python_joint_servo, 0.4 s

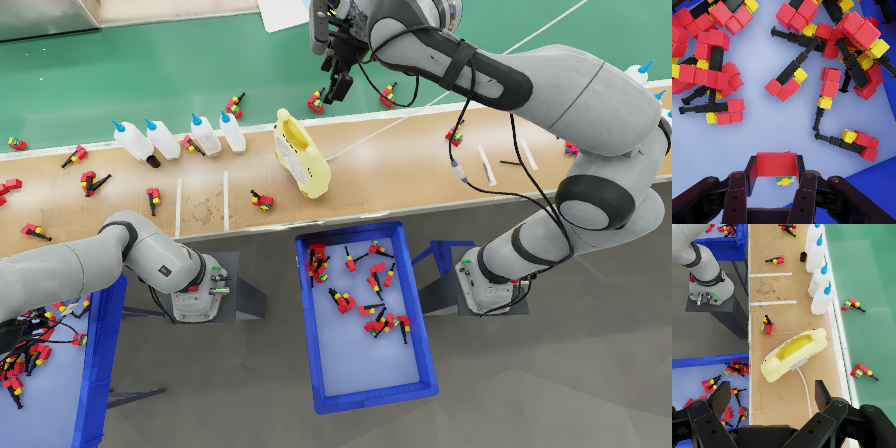R joints 31 -5 19 -96 19 108 -45, 335 34 523, -2 42 -91, 100 3 -1, 89. L joints -41 -33 153 -127 37 151 16, -175 981 -14, -2 -3 -100, 91 -40 -1, 44. Camera -221 25 1179, 32 -1 -95, -3 -100 0
right.servo_j([0.537, -0.091, 0.327, -1.668, 0.328, 1.880, -0.794])
right.gripper.move(0.089)
left.servo_j([-0.711, -0.577, 2.663, -2.210, 0.640, 2.629, 0.282])
left.gripper.move(0.044)

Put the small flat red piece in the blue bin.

left.servo_j([-0.718, -0.773, 2.727, -2.093, 0.755, 2.702, 0.113])
left.gripper.move(0.003)
